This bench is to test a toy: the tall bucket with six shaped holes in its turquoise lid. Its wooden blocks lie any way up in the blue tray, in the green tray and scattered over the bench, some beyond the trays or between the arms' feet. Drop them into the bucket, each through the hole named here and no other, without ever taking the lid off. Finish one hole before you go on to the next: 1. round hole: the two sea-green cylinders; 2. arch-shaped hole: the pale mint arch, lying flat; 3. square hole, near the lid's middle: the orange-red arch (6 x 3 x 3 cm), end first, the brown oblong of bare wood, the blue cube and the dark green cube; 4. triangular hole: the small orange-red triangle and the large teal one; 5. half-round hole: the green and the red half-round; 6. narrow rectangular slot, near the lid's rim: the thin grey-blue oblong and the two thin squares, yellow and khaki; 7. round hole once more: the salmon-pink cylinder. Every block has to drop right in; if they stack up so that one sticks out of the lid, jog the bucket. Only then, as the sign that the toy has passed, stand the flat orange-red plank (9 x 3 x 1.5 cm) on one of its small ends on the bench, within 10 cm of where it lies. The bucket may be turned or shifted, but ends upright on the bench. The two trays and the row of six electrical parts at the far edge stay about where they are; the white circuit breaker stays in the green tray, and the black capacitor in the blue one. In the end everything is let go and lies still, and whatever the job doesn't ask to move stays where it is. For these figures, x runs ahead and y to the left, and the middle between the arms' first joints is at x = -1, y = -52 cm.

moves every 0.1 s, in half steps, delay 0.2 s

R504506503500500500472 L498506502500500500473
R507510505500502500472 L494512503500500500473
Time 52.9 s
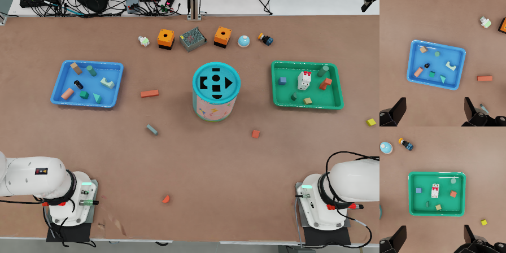C569 R648641405499600501600501496089e634587288 L378637414496600500599504510090e371588297

R515536510502502500472 L489542507502500500475
R520562515504502501489 L485568510504500499490
R524582515 L483588510
R527592512506500501500 L479596503506502499500
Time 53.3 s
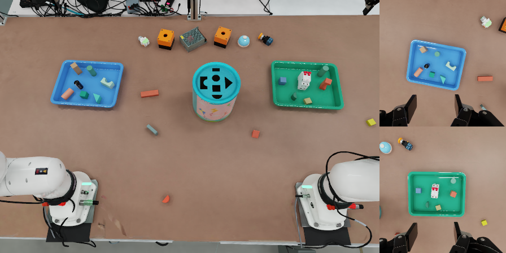C569 R648644406499600501600501495061e634587288 L378640414496600500599504510063e371588297

R525594509506498501500 L480594499506504497500
R525590509508496501500 L480590495508504497500
R523588507508496501500 L481586491508506497500
R523586509508496501500 L483584490510506497500
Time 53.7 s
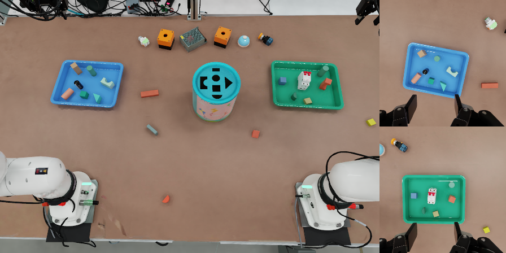C569 R651658409499600503600501494062e635587288 L376655418496600502599504510062e370588297

R521586509508496501500 L485582488510506497500
R521588509510496501500 L485582488511506495500
R521588511510496501500 L485582488511506495500
R519588511510494503500 L483582490511506495500
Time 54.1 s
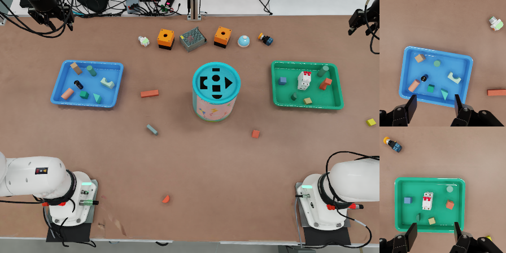C569 R654671410500600506600500496062e635587289 L374670419496600505600503508062e370588296

R519588511510494503500 L485582490511506495500
R519586511510496503500 L487582492511506495500
R516588512510496503500 L489584494509506495500
R516588512510496503500 L488586498509506495500
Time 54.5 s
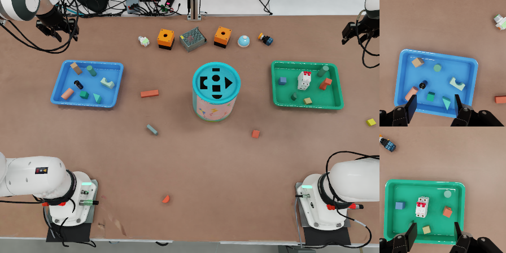C569 R657685412500599510600500498062e636588291 L371684419497599510600502506062e370588296

R516588512508496503500 L490588503509506495500
R518588513508496503500 L489592507508506497500
R518588515508496503500 L489592509508506497500
R518588515510496503500 L489594509508506497500
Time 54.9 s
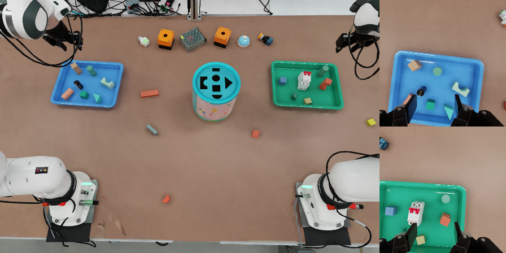C569 R659699413500599514600500500062e636589296 L370697419498599514600502504062e369588298

R518588515508498503500 L487592508506506497500
R518582513508498501500 L485588508506506499500
R515558510506498501500 L487562506504504499500
R513550510506498501500 L489552509504504499500
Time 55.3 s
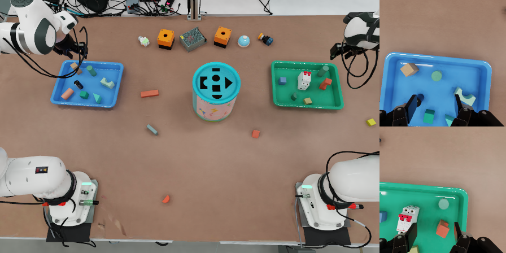C569 R661713415500599517600500502062e637591303 L369712420499598518600500502062e368590304

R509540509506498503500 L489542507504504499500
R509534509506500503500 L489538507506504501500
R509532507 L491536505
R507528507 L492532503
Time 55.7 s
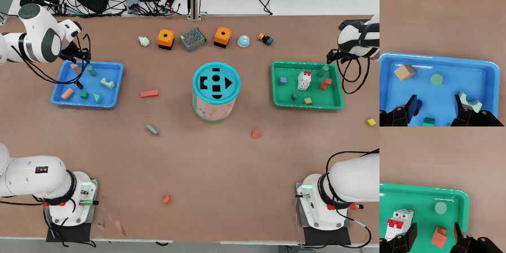C569 R663721416500598518600499503062e637593308 L368721421500598519600500501062e367592310

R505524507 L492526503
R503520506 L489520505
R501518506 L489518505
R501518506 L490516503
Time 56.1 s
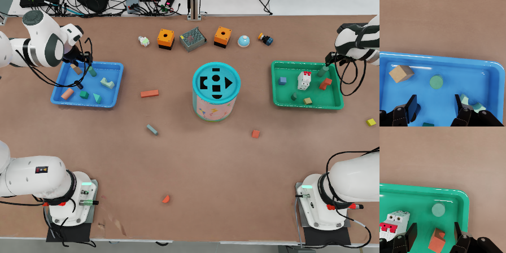C569 R664726416500598518600499502062e637594311 L368726421501598520600499501062e367593312

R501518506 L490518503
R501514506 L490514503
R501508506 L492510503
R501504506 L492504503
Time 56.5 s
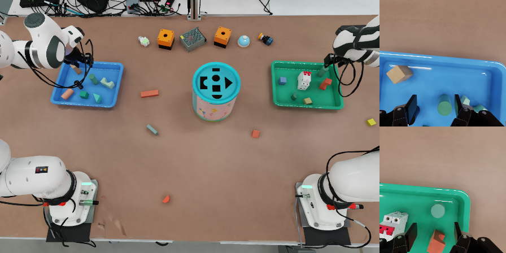C569 R664729416500598519600499502062e637595313 L367729421501598520600499501062e367594314

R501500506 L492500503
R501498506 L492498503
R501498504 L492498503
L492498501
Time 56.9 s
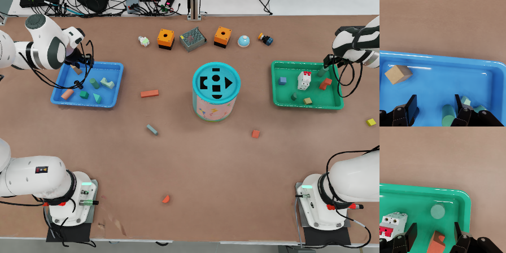C569 R664730417500598519600500502062e638596314 L367730421501598520600499501062e367594315

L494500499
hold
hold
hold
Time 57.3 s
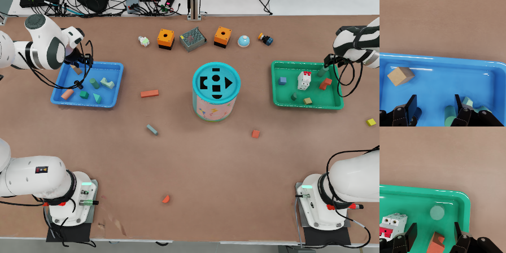C569 R664729417499598520600500502062e638596314 L366730422500598521600500500062e366594315

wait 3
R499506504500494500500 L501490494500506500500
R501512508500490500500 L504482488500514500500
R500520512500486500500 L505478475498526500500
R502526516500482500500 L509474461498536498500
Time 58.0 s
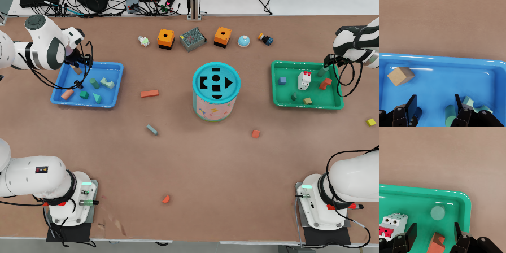C569 R664730417499598520600500504062e638596314 L366730421500598521600501497062e366594315

R504526519500482500500 L515474452497542495500
R505524521500482500500 L518476444497546495500
R505522521500484500500 L520480442497546495500
R503520521500486500500 L522482444497546495500
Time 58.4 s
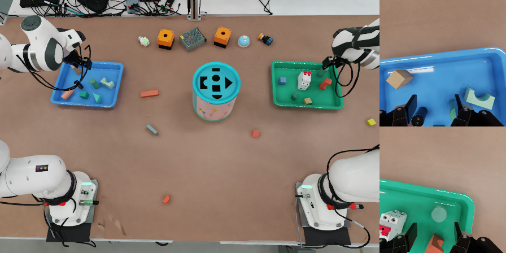C569 R664733418497598520599501513062e639597316 L366729419503598520597502478062e366593313

R502518518500488500500 L521486446497542495500
R502518518500488500500 L521488450499540496500
R502520518500492500500 L520490454499534496500
R502522518 L518492456499532496500
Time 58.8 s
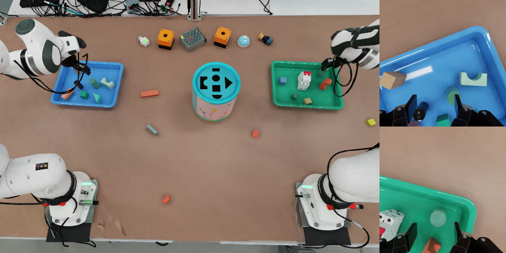C569 R664736419496598520598500520062e640599318 L367728413508598519589502454062e366591309

R502524518 L518492460499526496500
R502526516 L517494464499524494500
R502526516 L518496468499518494500
R502524516 L518500474499514494500
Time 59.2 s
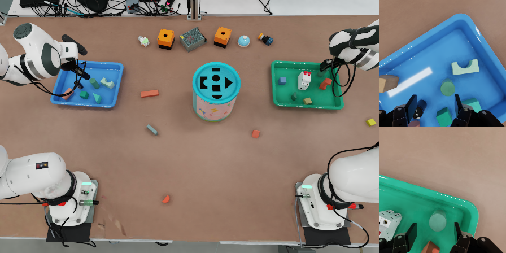C569 R664739420495598519597500523062e641600321 L368729408511598517579502439062e366591307

R502520514 L517496480499506496500
R502516514 L514492486
R502512514 L513490492
R502510512 L511488493
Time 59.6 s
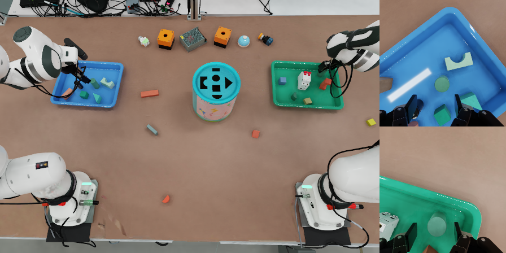C569 R664742420495598519597500523062e641602323 L369731405512598516574501433062e366590306

R502506512 L511488493
R502504512 L511488493
R503502510 L509488493
R501502510 L507490493
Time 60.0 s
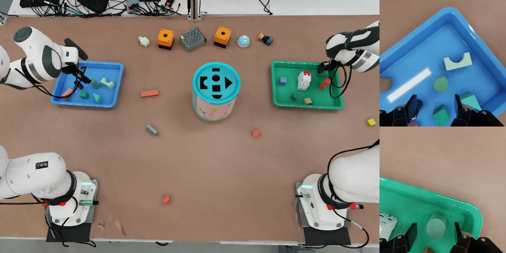C569 R664743421495598519597500523062e641603324 L370731405513598516574501433062e367590306

R501502510502498500460 L503492492
R501502510500498500460 L501496494
R501502506500500500460
R501502504500500500460
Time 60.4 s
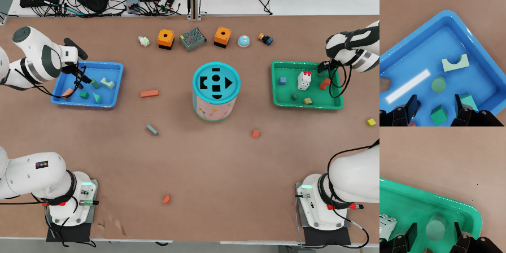C569 R664744421495598520597500523053e642603324 L370730404514598516575500433062e367590304

R500500500500500500470
R500500498500500500470
R499500496500500500470
hold
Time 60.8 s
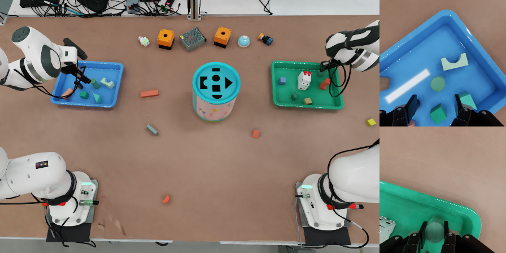C569 R664744422495598520597500523030e642604325 L370729404514598516575500433062e367590304

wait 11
R499496496
R499490496
R499480496
R499468496
R499456496 L501500504
R499444496 L501500504
R499442494 L501500504
R499442492
R501448490
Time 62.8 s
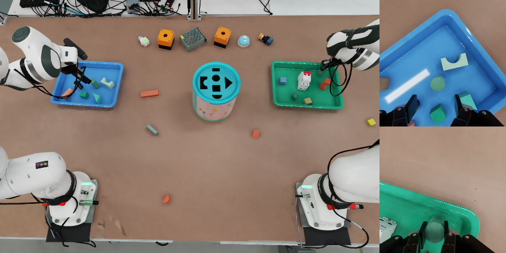C569 R664741423495598521597500523030e642603324 L370730404514598515575500433062e367590304

R504454488
R506458487
R506460485
R506460485
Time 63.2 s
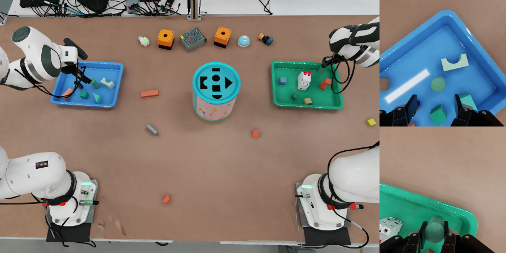C569 R663736424494597522597501524030e641601321 L371730404514598515575500433062e367590304

R506466487
R506470487494502497490
R506476487494502497490
R508478487495502495490
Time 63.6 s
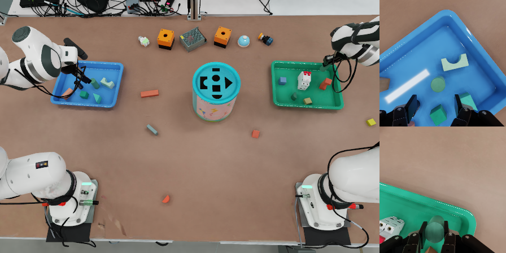C569 R663734424493597522597501524030e641600320 L371730404514598515575500433062e367590304

R508478489497502495490
R508478489497502495490
R505480491
R501484492
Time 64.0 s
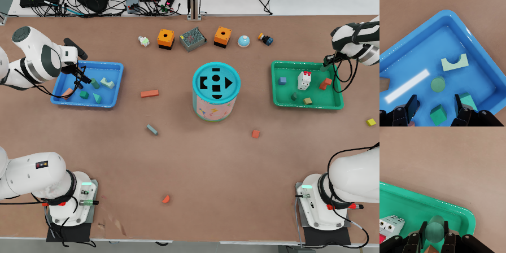C569 R664734423494598521597501524030e641600319 L371730404514598515575500433062e367590304

R499492494
R499498496
hold
R502504500
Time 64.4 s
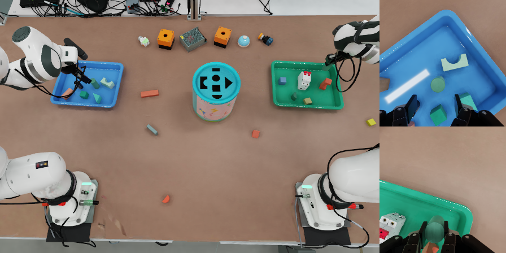C569 R664731422495598520597500523030e640598317 L371730404514598515575500433062e367590304

R504504503
R503502505
R501502504
R501502504
R501502506
R501502506
R501502506
R501502504 L502506502500502500500
R501502506 L505514505500506500500
R501502506 L509524509500510500500
R501502506 L511534512500512500500
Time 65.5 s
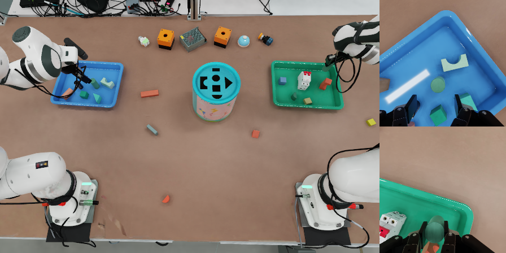C569 R664731421495598520597500523030e640598317 L371730404514598516574500433062e367590305

R501502504 L510538514500512498500
R501502504 L510538515500512498500
R501502504 L510536515500510498500
R501502504 L508532515500508498500
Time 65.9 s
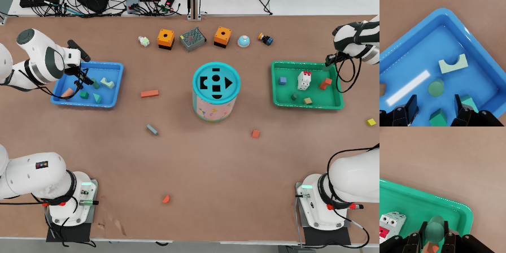C569 R664731421495598520597500523030e640598317 L372734405514598515571500430062e366591308

R501504504 L508530513
R501504504 L507530511
R501504504 L507526511
R500502502 L505524509
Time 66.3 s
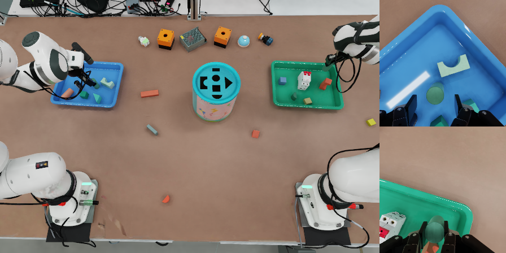C569 R664731422495598520597500523030e640598317 L373739406515598515569500428062e365593313

L505520509
L503516506
L503512506
L503510506
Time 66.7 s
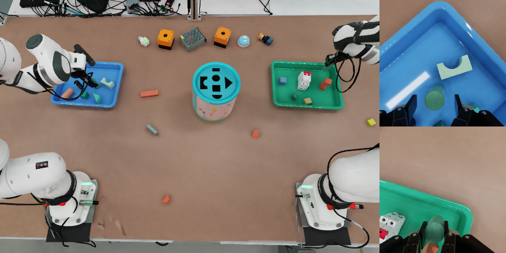C569 R664731422495598520597500523030e640598318 L374742407515598515569500428062e364595316

L503506505
L503504505
L501502504
L501502504
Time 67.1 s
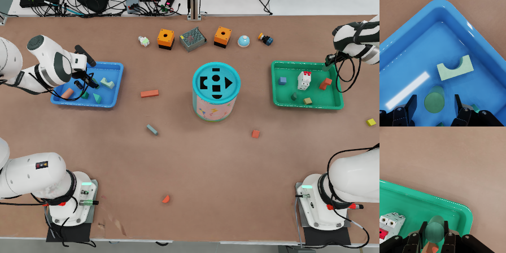C569 R664731422495598520597500523030e640598318 L374744407515598514569500428062e364596317

L501502504500502500460
L501502504500502500460
L502502502500502500460
L502500500500502500460
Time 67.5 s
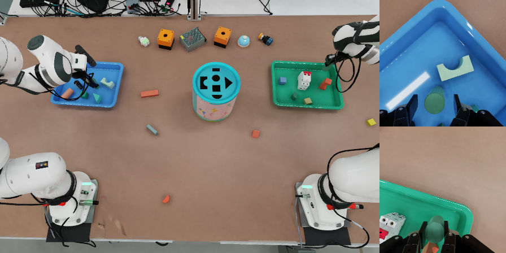C569 R664731422495598520597500523030e640598318 L374744407515598515568500427052e364596318

L500500500500500500470
L500500500498500500471
L500500500498500500471
hold
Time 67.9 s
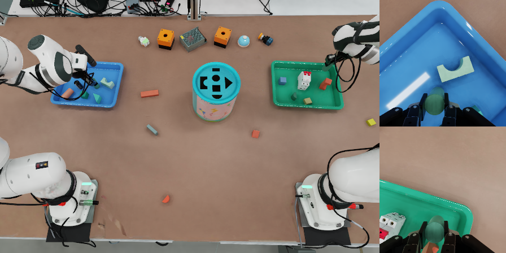C569 R664731422495598520597500523030e640598318 L374744408516598515568500427030e364596318

hold
hold
L499500496
L499496496
L499490496
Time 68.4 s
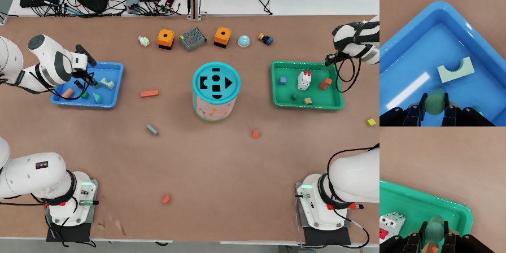C569 R664731422495598520597500523030e640598318 L374744408516598515568500427030e364596318

L498480498
L496468497
L496454497
L495440495
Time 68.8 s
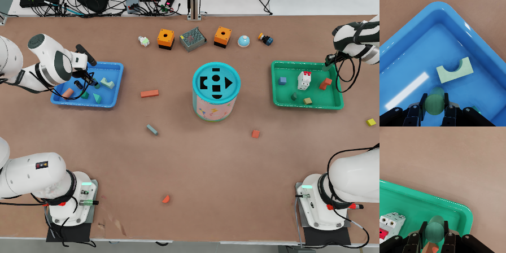C569 R664731422495598520597500523030e640598318 L375744408516598514568499426030e364596318

L493426493
L491420489
L491434489
L490454486
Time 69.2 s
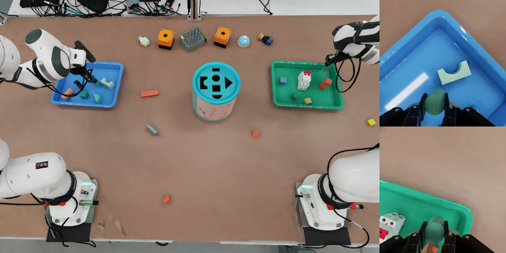C569 R664731422495598520597500523030e640598318 L375740409517598513567498426030e365595316

L490472486
L490486485
L490490485
L488490484
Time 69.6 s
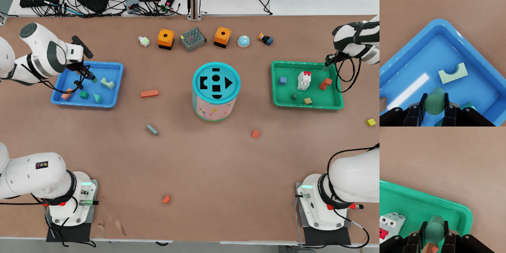C569 R664731422495598520597500523030e640598318 L375733409517598514566499425030e366592311

L490490485
L492488487
L495490491
L497492495
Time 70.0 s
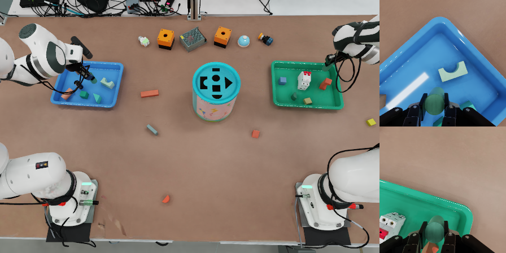C569 R664731422495598520597500523030e640598318 L375733408517598513568499426030e366592310

L498498498
hold
L500504502
L499504504
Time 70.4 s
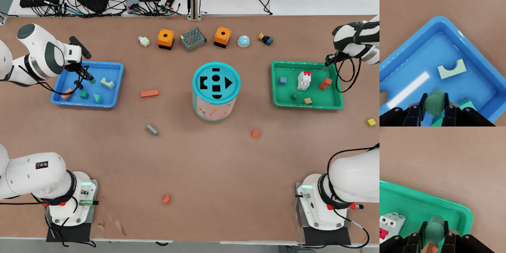C569 R664731422495598520597500523030e640598318 L374731407516598514568500427030e367591308

L499504504
L499504504
L499504504
L501504504
L501504504
L501504504
L510494503
L516484502500504500490
L547462498500506500490
L575440494500508500490
L594430491502508500490
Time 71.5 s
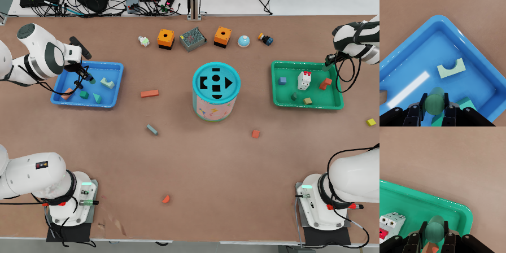C569 R664731422495598520597500523030e640598318 L375731407515598513567499426030e367591307

L601426487502508500490
L593432484502506500490
L587438484502506500490
L585442483
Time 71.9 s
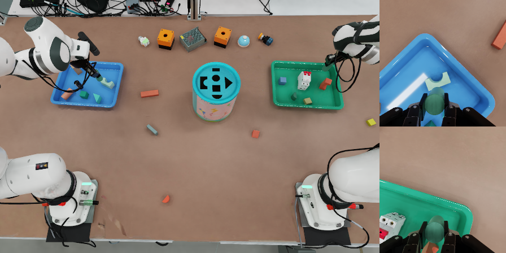C569 R664731422495598520597500523030e640598318 L387724406516598512564499423030e370589303

L585446485502504502490
L587446486502504502490
L591446486
L589448486502504500490
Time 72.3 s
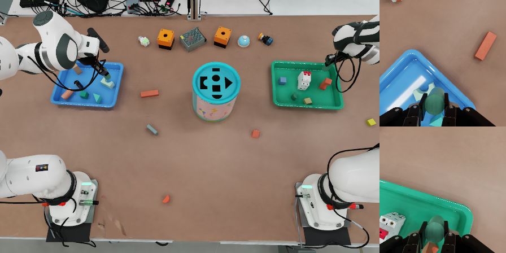C569 R664731422495598520597500523030e640598318 L400717404516598512563499422030e373588298

L591448486
L591450486
L588450488
L590450488
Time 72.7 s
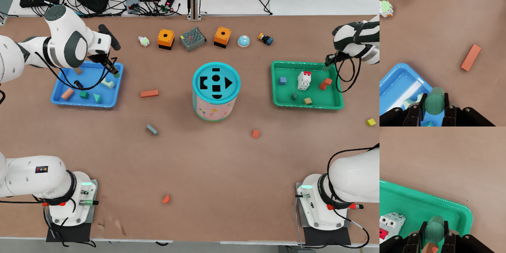C569 R664731422495598520597500523030e640598318 L413711402516598512561499421030e375587294

L593450486
L591452486
L593452486
L595452487
